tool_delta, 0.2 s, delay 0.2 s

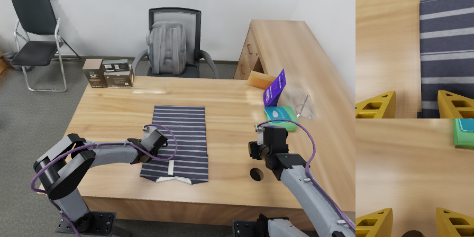R 333 690 353, 17 76 63, 98 -18 -4, 37. L -146 787 409, -14 77 63, 97 22 -6, 37. Camera 818, 0 81 58, 100 0 0

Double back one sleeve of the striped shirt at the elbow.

R500500500500500500501 L508506518496502498501
